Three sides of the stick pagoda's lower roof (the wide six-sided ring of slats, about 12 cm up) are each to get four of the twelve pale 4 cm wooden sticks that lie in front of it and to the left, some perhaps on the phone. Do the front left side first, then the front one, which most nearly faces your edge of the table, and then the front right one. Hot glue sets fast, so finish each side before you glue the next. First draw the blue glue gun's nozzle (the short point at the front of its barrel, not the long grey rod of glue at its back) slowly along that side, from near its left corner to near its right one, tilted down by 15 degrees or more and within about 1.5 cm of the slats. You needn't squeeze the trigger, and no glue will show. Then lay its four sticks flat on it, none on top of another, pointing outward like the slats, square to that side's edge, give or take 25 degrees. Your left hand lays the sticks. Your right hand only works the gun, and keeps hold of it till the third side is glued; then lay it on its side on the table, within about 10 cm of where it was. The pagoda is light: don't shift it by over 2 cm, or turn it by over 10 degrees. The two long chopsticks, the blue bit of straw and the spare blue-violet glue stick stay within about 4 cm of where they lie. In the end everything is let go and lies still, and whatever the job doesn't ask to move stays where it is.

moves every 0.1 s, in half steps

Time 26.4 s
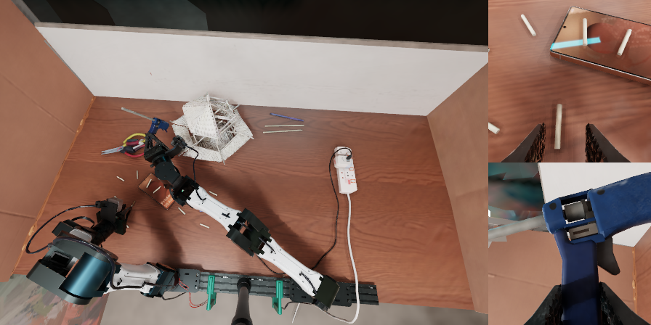C567 R420675354452488587512597519024 L393720300525561575595499469024

R510522523499498480490
R509520519497498484490
R507518516497498488490
R505512508497500492490
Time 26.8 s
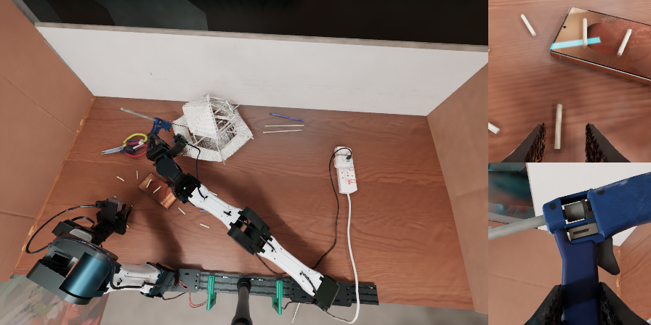C567 R420679356450493586519597518024 L393720300525561575595499469024

R500512500497500492490
R500510496498504494490
R497508488498506496490
R501508488496510496490
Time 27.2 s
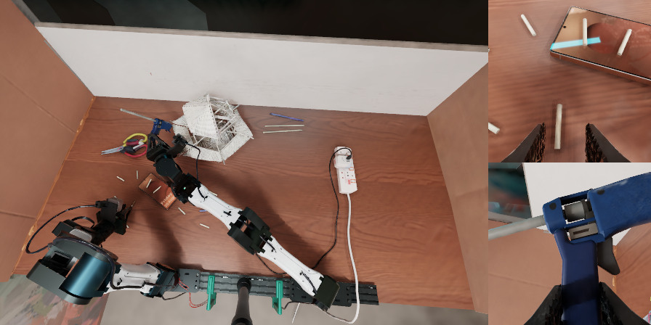C567 R420680356450495587520596518024 L393720300525561575595499469024

R503510488496514496490
R503508484496516496490
R505502484498518496490
R507502485498518496490
